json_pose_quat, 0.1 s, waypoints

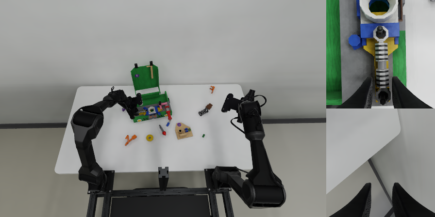R 273 -391 321, 54 -37 -76, 70 -30 65, 23. L 381 141 72, 7 -33 -94, -98 -20 -1, 19. Camera -126 -9 991, 50 -1 -87, -2 -100 1
{"right": {"position": [0.273, -0.391, 0.321], "rotation": [0.320, 0.794, 0.497, 0.140], "gripper": 0.023}, "left": {"position": [0.381, 0.141, 0.072], "rotation": [0.106, 0.762, -0.625, 0.133], "gripper": 0.019}}

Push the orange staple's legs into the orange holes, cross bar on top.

{"right": {"position": [0.326, -0.352, 0.299], "rotation": [0.261, 0.806, 0.480, 0.227], "gripper": 0.022}, "left": {"position": [0.381, 0.143, 0.094], "rotation": [0.111, 0.758, -0.627, 0.144]}}
